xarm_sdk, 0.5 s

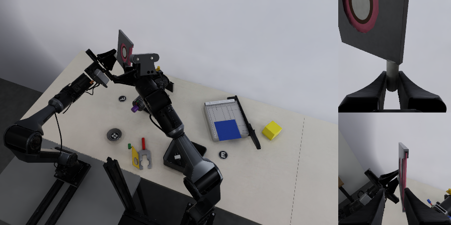R 254 65 548, 62 76 -20, 70 -65 -30, 27. L 363 198 462, 83 -46 31, 17 -33 -93, 15. Camera -275 -278 1154, 54 21 -82, 36 -93 0
right.set_servo_cartesian([253.9, 64.8, 547.7, -123.6, -69.1, -7.2])
right.set_gripper_position(229)
left.set_servo_cartesian([363.5, 198.2, 462.3, -71.4, -11.5, -122.7])
left.set_gripper_position(128)

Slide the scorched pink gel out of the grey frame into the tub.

right.set_servo_cartesian([254.4, 64.7, 548.4, -123.6, -69.1, -7.2])
right.set_gripper_position(226)
left.set_servo_cartesian([365.6, 202.0, 460.5, -71.5, -12.9, -122.1])
left.set_gripper_position(0)
